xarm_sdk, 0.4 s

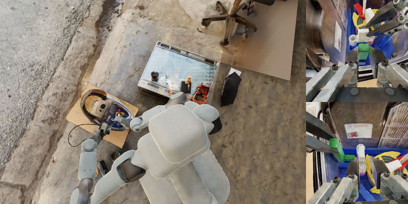R 377 255 137, 53 47 -70, 67 -74 2, 18. L 361 303 155, 40 -54 -74, -79 -61 2, 16. Camera 23 89 1531, 23 -13 -96, -49 -87 0
right.set_servo_cartesian([376.5, 255.5, 136.6, 178.6, -45.3, 43.4])
right.set_gripper_position(155)
left.set_servo_cartesian([360.5, 303.4, 155.0, 178.6, -42.0, -51.4])
left.set_gripper_position(132)

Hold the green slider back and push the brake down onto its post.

right.set_servo_cartesian([371.1, 230.3, 169.0, 180.6, -46.6, 49.5])
right.set_gripper_position(156)
left.set_servo_cartesian([361.9, 301.6, 155.0, 178.6, -42.0, -51.4])
left.set_gripper_position(91)
